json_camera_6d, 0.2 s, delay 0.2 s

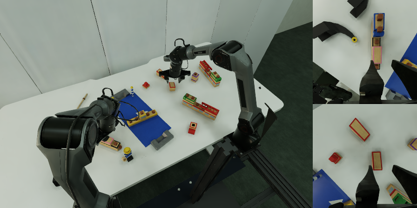R 95 -132 1053, 0 41 91, 100 -2 1, 57. L -212 126 803, -24 54 81, 38 -71 59, 50. Camera 804, 0 -63 -78
{"right": {"position": [0.095, -0.132, 1.053], "rotation": [-0.025, -0.911, 0.411, 1.000, -0.022, 0.012], "gripper": 0.057}, "left": {"position": [-0.212, 0.126, 0.803], "rotation": [-0.893, -0.449, 0.036, 0.383, -0.714, 0.586], "gripper": 0.050}}

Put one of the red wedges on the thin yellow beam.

{"right": {"position": [0.094, -0.129, 1.059], "rotation": [-0.023, -0.912, 0.410, 1.000, -0.019, 0.014], "gripper": 0.058}, "left": {"position": [-0.226, 0.124, 0.795], "rotation": [-0.903, -0.429, 0.028, 0.365, -0.732, 0.575], "gripper": 0.050}}
